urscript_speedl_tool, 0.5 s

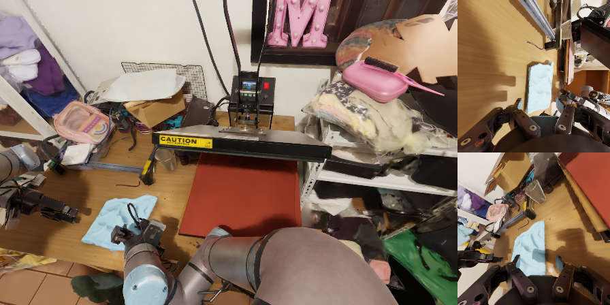R -318 672 225, -47 66 58, 75 65 -14, 81. L -548 683 283, 80 59 -14, 59 -81 -5, 80. Camera 752, -4 78 62, 100 5 0

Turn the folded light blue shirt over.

speedl(in_tool([0.010, -0.016, -0.026, 0.00, 0.00, 0.00]), a=5) # right
rq_move(0) # right
speedl(in_tool([-0.001, 0.021, -0.024, 0.00, 0.00, -0.01]), a=5) # left
rq_move(0) # left
